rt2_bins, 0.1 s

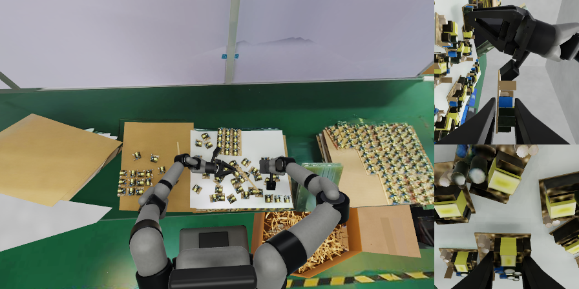R 423 -286 34, 27 -3 -96, 6 100 -1, 23. L 400 -109 86, -15 -99 2, 2 2 100, 16. Camera 63 -5 1163, 40 -3 -91, -4 -100 1

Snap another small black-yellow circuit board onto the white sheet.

0 128 128 125 128 128 128 255 128 128 128 128 128 128 255
